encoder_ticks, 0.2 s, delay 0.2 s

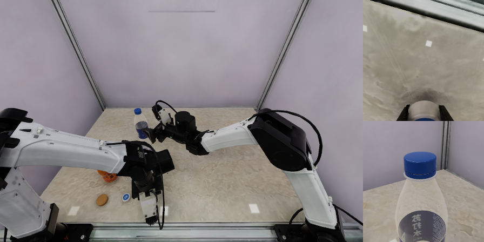R joints 55 131 85 41 -5 0, 364 140 176, 51 86 -8, 86 -51 -1, 93. L joints -66 101 59 -45 -2 99, 130 118 28, 5 -3 -100, -26 97 -4, 29. Camera -86 2 574, 76 0 -65, 0 -100 0
2673,3535,3020,2515,1993,2044,93,1298,3198,2725,1534,2025,3173,29

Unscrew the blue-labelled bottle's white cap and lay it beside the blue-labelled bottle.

2674,3535,3018,2519,1993,2045,94,1303,3218,2707,1537,2045,3183,28
